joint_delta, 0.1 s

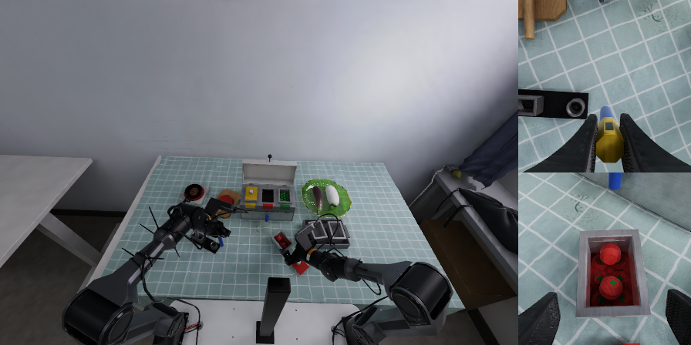R joints 35 86 -22 -2 -19 1, 263 -96 71, 59 45 -68, 61 -79 0, 77. L joints -19 72 -54 -7 55 4, 264 180 175, 31 -19 -93, -37 -93 7, 16. Camera -110 38 865, 70 0 -71, 2 -100 2

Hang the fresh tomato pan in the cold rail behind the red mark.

R500508492500492499501 L528508486533511488484
